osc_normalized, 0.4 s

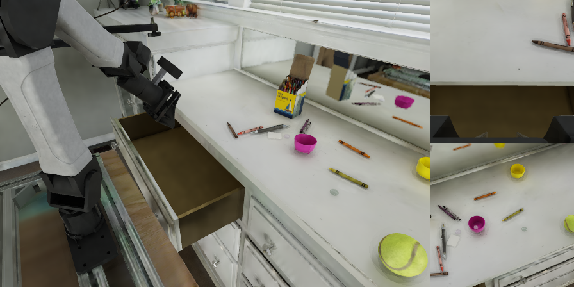R 290 209 34, 70 4 -71, -3 -100 -9, 37. Camera 30 -409 400, 48 68 -56, 82 -58 0

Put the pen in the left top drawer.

[0.467, -0.448, 0.166, 0.012, 0.084, -0.197, 0.09]
